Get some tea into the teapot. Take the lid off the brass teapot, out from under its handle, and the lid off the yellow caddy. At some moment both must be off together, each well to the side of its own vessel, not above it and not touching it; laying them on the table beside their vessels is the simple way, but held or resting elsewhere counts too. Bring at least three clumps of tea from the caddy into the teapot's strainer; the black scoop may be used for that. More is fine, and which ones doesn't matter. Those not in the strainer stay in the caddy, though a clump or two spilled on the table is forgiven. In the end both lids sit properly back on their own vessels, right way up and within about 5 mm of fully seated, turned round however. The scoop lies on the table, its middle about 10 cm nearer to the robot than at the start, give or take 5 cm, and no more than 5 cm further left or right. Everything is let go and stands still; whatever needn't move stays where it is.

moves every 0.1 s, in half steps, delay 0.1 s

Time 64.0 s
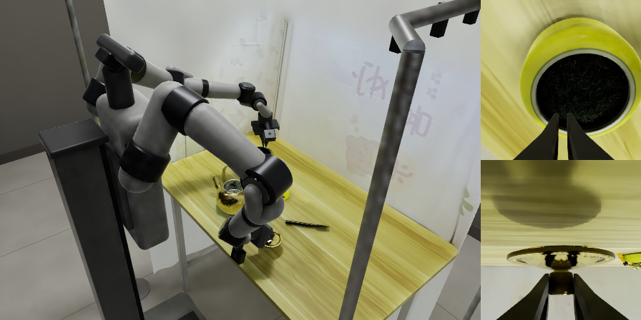C534 R524727468557567548436500576018e512621401 L522713578501600499401501487021e442633546

hold
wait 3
L500510500
L499520498500496500500
L502534495
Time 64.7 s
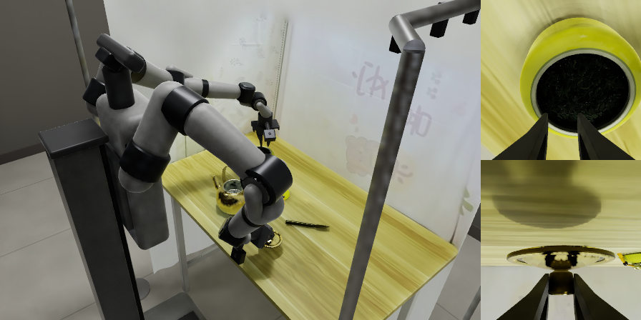C534 R524727468557567548436500576018e512621401 L522714578501600499401501486023e442633546

L502550495502496499500
L502546495
L505532492
L507516495
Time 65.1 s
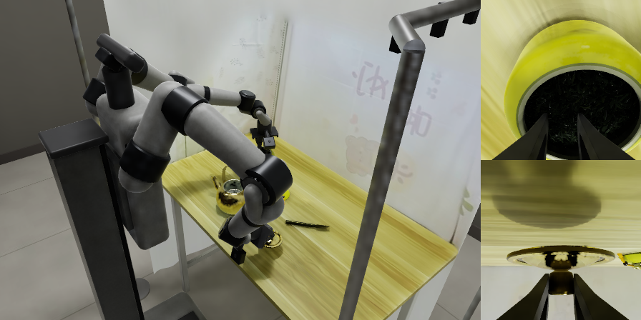C534 R524727468557567548436500576018e512621401 L521723577500600500401500483023e444636544

L507508497
L507502497
L507500497
L507500497
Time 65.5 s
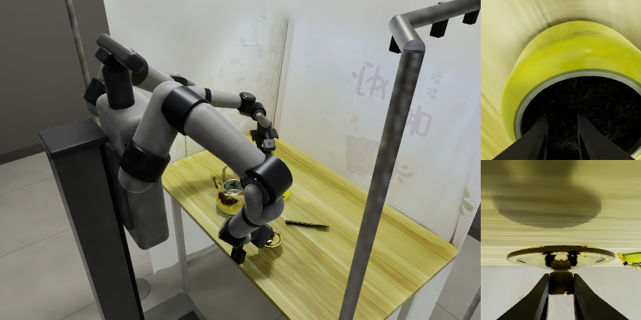C534 R524727468557567548436500576018e512621401 L521723578500600500401500483023e445637543

L507500497
L506498498
hold
hold
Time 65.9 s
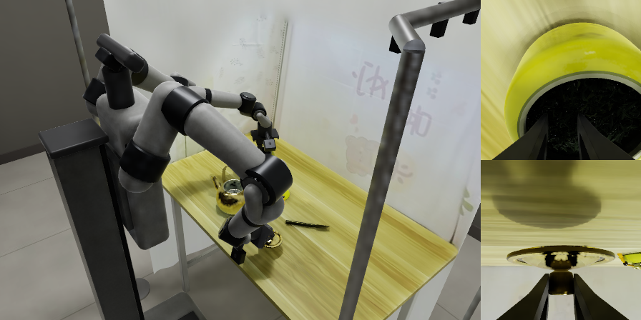C534 R524727468557567548436500576018e512621401 L522723577501600500401501484023e445637543

hold
L502502499
L501506497
L501504497
hold
L500504500500498500495
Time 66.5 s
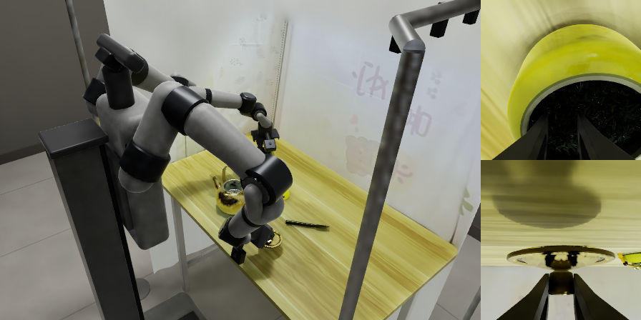C534 R524727468557567548436500576018e512621401 L522723577501600500401501484023e445637543

L500502500500498500495
L498502501498500501492
L498502501500500500492
L498502501501500502493
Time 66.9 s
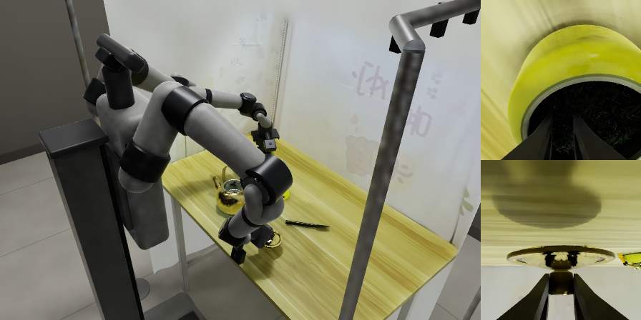C534 R524727468557567548436500576018e512621401 L522724577502600500401501484012e446637543

L497502499501500502495
L500500500500500500495
L500498500500500500495
L498500501500500500495
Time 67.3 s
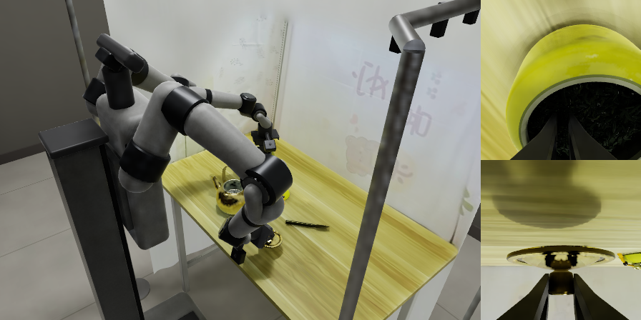C534 R524727468557567548436500576018e512621401 L522724577501600500401501484009e446637543

L500500500500500500495
L498494501500500500506
L500486500
L499466503
L498448505
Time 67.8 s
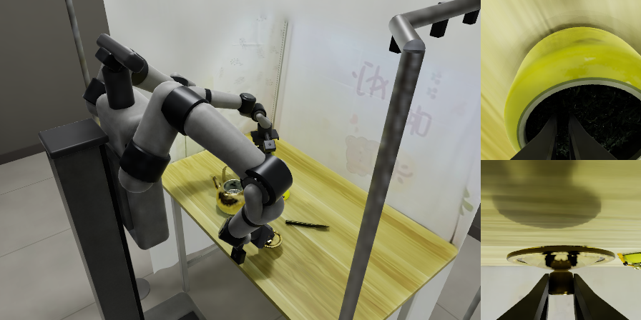C534 R524727468557567548436500576018e512621401 L521723576501600499401500484009e444636544

L501444508
L502452510
L498478505
L498492501
